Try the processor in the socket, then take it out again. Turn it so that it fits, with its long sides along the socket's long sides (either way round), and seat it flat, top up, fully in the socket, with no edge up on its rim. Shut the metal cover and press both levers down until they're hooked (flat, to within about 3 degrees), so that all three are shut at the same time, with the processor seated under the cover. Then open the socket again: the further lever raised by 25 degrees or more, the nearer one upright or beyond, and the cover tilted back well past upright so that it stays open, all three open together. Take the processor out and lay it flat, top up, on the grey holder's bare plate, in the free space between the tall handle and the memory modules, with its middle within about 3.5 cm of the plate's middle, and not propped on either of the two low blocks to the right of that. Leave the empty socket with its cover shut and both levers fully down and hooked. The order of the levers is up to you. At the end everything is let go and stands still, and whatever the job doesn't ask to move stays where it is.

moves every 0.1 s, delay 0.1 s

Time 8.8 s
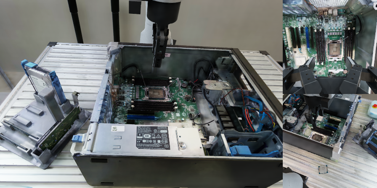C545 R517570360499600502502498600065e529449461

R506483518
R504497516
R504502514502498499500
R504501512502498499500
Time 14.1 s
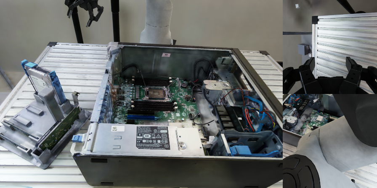C545 R440576430450586502586550508065e523448458

R517517485492517495500e499496466
R523526481490521493500e496496457
R529534480489525491500e492497450
R535541479488528489500e488499446
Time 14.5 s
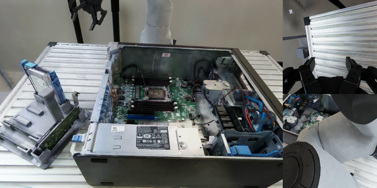C545 R445579427453588503588547491065e523448451

R542547478488531487500e484501443
R549551478489533485500e481504444
R555553479489535483500e477506446
R560553478489535482500e475509449
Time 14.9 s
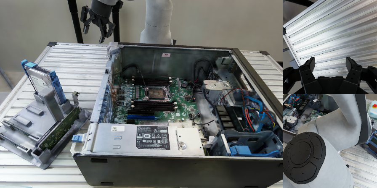C545 R457590421464593504586534461065e521448438

R562551478490536482500e473510454
R564547479491535482500e472511460
R564542480493533482500e472512465
R561536482494530483500e474511471
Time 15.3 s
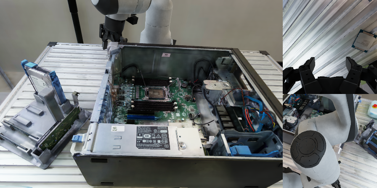C545 R476604415482598503572515432065e515450426

R554530483495526485500e476510478
R543523485496522487500e479508485
R530516489497516490500e484506491
R519510493498511494500e490503496
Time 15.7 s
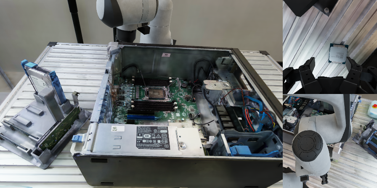C545 R491612411496600501555504417065e510452420

R509506497498506496500
R505504499499503498500
R504503499
R503502499
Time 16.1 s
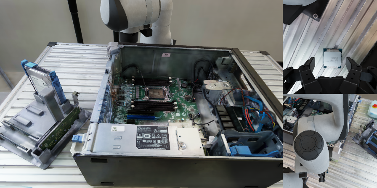C545 R493613409499600501550502414065e508453419

R504502500
R504502501
R503502502
R502501502
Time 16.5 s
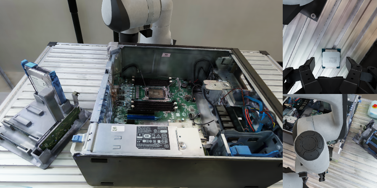C545 R494614409500600500550500413065e508453418

hold
hold
hold
hold
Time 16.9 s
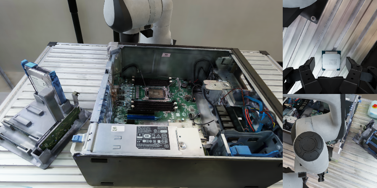C545 R495614409500600500549500413065e508453418

hold
hold
hold
hold
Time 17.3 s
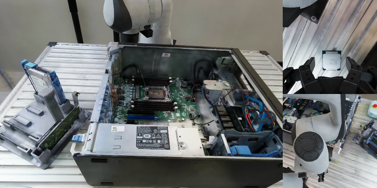C545 R494614410500600501549500413065e508453418

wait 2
R500502499499500500492
R500504499499501500492
R501506499500501500495
R502507499
R504509498
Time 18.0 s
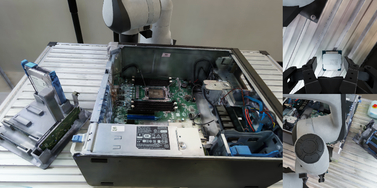C545 R494615410500600500548500413057e509453416

R505510498
R504509499
R502508500
R500506501
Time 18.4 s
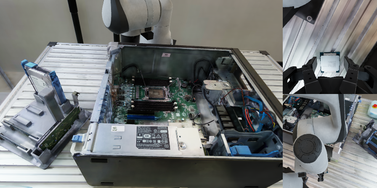C545 R495616409500600499548499412057e512454414

R500505501
R500505501
R501505501
R500504502
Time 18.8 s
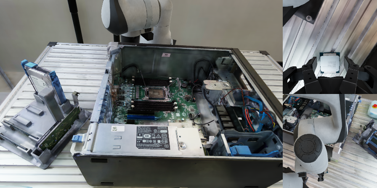C545 R495617409500600499548499412057e512455412

R500503501
R500502501
hold
hold
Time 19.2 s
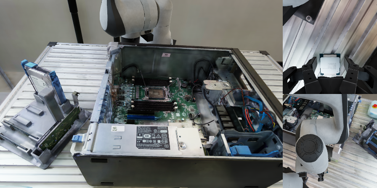C545 R495618409501600500548500413057e510456411

hold
hold
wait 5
R499499500500500501460
R500499500500500501460
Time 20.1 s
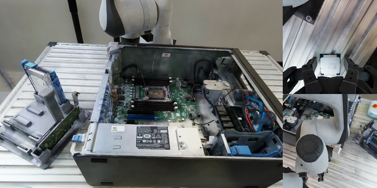C545 R495618409500600501548500412055e510456410

R501499499499500500460
R501501499499500500460
R502501499499500499460
R502501499499499499460
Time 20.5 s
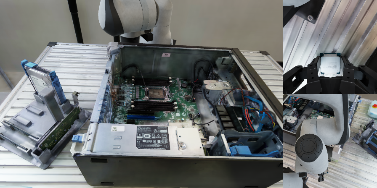C545 R495617409499600501548501412042e511455411

R503501499499499499460
R503501499
R503501499
R503501499
R503501499
R503501499
R503501499
R503501499
R503501499
R503501499
R503501499
R503501499
R503501499
R503501499
R503501499
R503501499
R503501499
R503501499
R503497499
R503493499
R502489499
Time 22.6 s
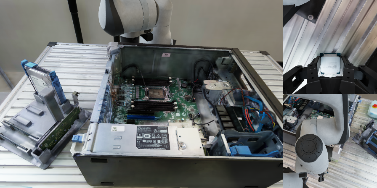C545 R495617409500600500549500413042e510455412

R500486501
R497486503500503502490e495493522
R492487506501503504490e497494517
R489489507502502504490
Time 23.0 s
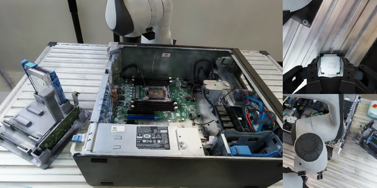C545 R498616408503600498550497413042e509454415

R489492505502501504490
R491493503502501503490
R492493502502501503490
R493494502502501503490
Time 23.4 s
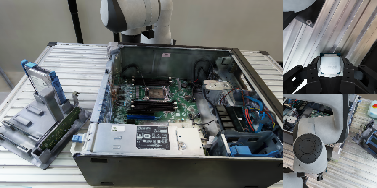C545 R497615409502600499549498413042e507454417

R494496501e505498502
R497498501
hold
hold
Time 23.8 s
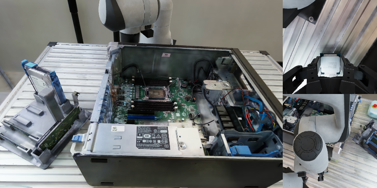C545 R495614409500600500548500413042e508453418

R502500502
R503500502
R502500502
hold
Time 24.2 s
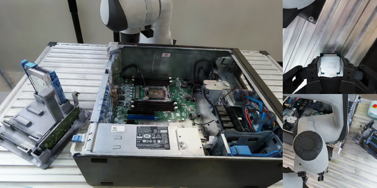C545 R495614409500600500548500412042e508453418

hold
hold
hold
hold
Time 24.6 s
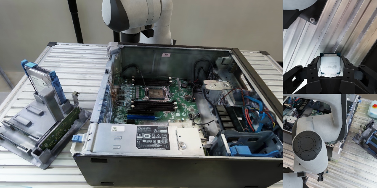C545 R495614409500600500548501412042e509453418

R496499500500498501490e501499501
R483495503500493503490e503498504
R464489507502485508490e507495510
R443480513503477512490e511493517
R424470519505470516490e515490524
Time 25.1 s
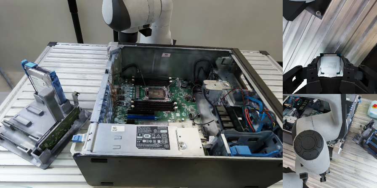C545 R490612410496600501556504417042e510452419

R413459523506465519490e518489532
R406450528509460521490e520488540
R404442531511457522490e521488547
R408437532514455522490e521490554
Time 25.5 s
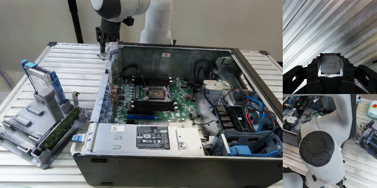C545 R466602415476597504578521441042e514450427

R415434531516453522490e521492560
R424434530517453521490e521494565
R438440529517458519490e520498566
R453450528516464516490e517501562
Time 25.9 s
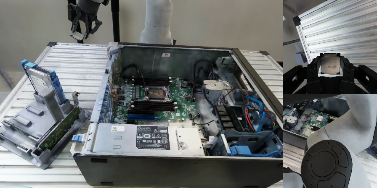C545 R439583423454589503587546483042e518448441

R466461524514470514490e514503554
R477472521512476511490e511504545
R487482517509483507490e507504532
R495490514507490504490e504503521
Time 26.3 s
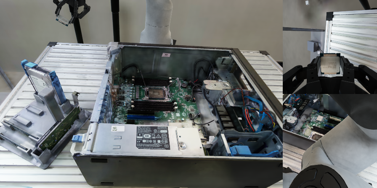C545 R427571428442581497580558514042e522448454

R498495511505495502490
R499498510505497501490
R499500510505498501490
R499500512505499501490
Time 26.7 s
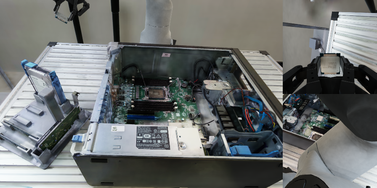C545 R427569428440580495578560519042e523448459

R499500512504499501490
R498501511503500500490
R498500507
R499500503
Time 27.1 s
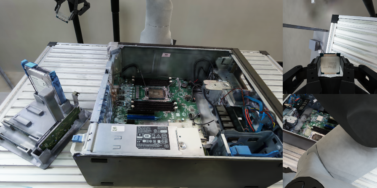C545 R427570430440580497578559521042e523449459

hold
R498499495499499500490e500500499
R498498478496495500490e501500500
R499496453493489499490e502500501
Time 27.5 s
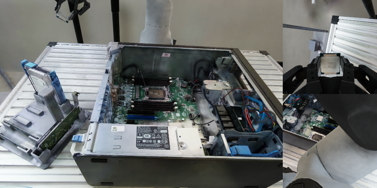C545 R427570430440580497577559523042e523449459

R503495422488481497490e503501503
R513492393483475493490e505501505
R529489372481469490490e506501506
R549485362482465487490e507502509
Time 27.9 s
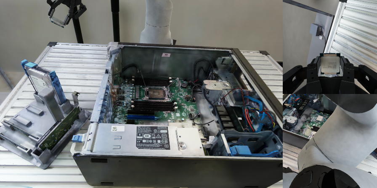C545 R428568410444580478573560533042e523449460

R543488400488474489490e506501507
R561488404491472487490e507502508
R581489406495468484490e507502511
R609489403500462481490e506503514
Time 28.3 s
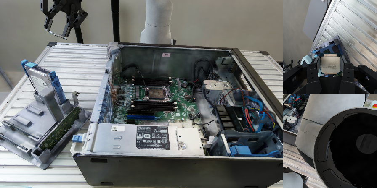C545 R442565376464581453565558549042e525449462

R586490431501472486490e505503511
R596492447506472487490e505503512
R604497466512470488490e505504514
R617499479519466489490e504505516
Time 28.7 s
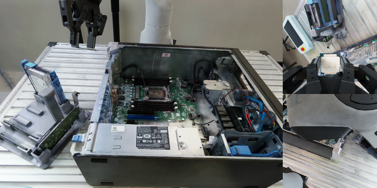C545 R470562353493585447550549571042e526450465

R617500496524467493490e503505517
R603501514527471499490e502506518
R582502528528476504490e501506517
R560502537526481509490e501506516
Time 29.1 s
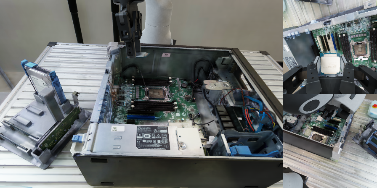C545 R504563351513594469522528594042e526451470

R541500539524486512490e501505514
R526498536520490513490e501505512
R514497530516494512490e501504510
R507496522511498509490e501503506
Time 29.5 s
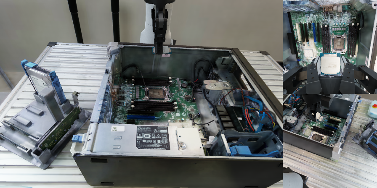C545 R518564361507599492501508600042e526453474

R502497514508501506490e501501503
R499497509505502504490
R499498507504503503490
R499498506504503502490
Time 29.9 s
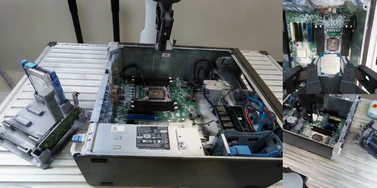C545 R519563364502600497497503600042e525453475

R499498506504504502490
R499498506504503502490
R500498504503503502490
R500499502
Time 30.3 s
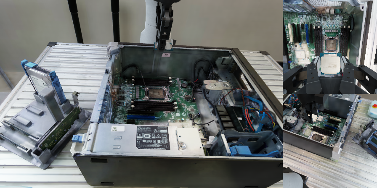C545 R519563365501600499499501600042e526453475

hold
hold
R499516500501500502490
R498531500501500503490
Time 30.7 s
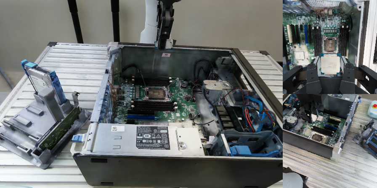C545 R519563365500600500501500600042e526453475

R499535500501500503490
R498545498501500504490
R498551497501500505490
R497545496501500504490
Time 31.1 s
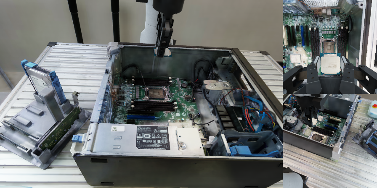C545 R519570366496600502501498600042e526451470

R498549497501499504490
R497551496501499504490
R497545496500500503490
R498548497501500504490
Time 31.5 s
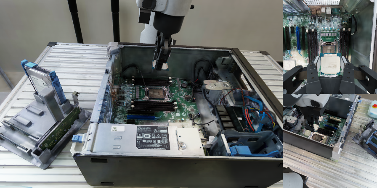C545 R519582366491599504500496600042e527448457

R498548497501500504490
R499540497
R501539498
R501535497
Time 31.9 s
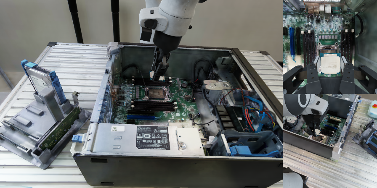C545 R518593366485599506500494600042e527447444

R501528495
R501526495
R502523495
R502522495
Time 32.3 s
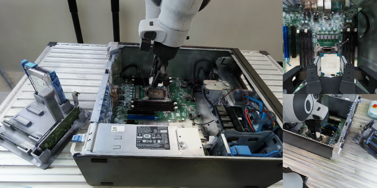C545 R518599366485599506500494600042e526448435

R503518496
R503517496
R503516496
R503516496
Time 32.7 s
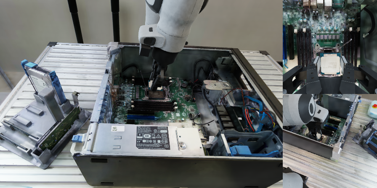C545 R518603366484599506500494600042e524449429

R503517497
R503516497499501497490
R503513497499501497490
R503510496499500497490
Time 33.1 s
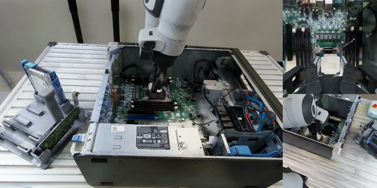C545 R518606366484598507500493600042e523449425

R503508496498500497490
R503507497498500497490
R503506497498501497490
R502506499
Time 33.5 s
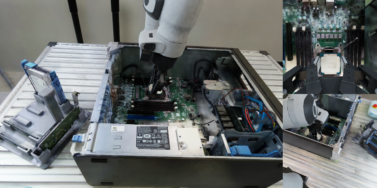C545 R518607365485599506500494600042e523450424

R501504500
R500503500
hold
hold
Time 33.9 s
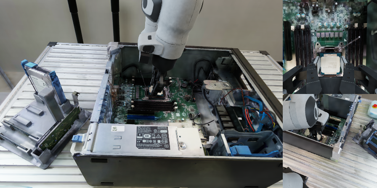C545 R519608365487599505501495600042e522450422

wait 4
R500500500
R500501501
R500502501
R501503501
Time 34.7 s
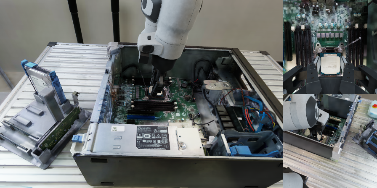C545 R518608365486599505501495600042e522450421

R501504501
R501505501
R501506501
R501507501
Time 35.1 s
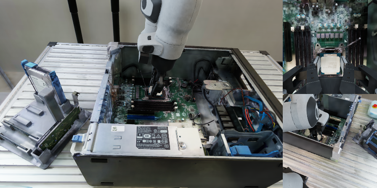C545 R518609365486599505501495600042e521451421

R502506501
R502504500
R503503499
R503502498
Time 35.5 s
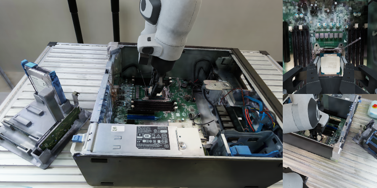C545 R518610366486599505501495600042e521451420

R504502497
R505502497
R506502497
R507502497
R508502497
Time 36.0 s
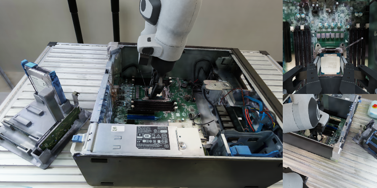C545 R518610365486599505501495600042e521451419

R508502497
R508502497
R507502497
R506501497
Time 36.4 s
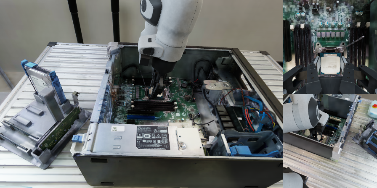C545 R519610365486599505501495600042e521451419

R506501497
R506501497
R506501497
R505501497
R505501497
R505501497
R504501497
R504501497
R504501497
R504501497
R503501497
R503501497
R503501497
R503501497
R502501497
R502501497
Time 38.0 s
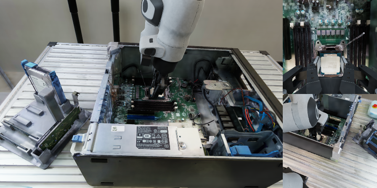C545 R520610365486599505501495600042e521451419

R502501497
R502501497
R502501497
R502501497
R501500498501499500514
R501500498501499500505
R500500499500499500505
R499499498
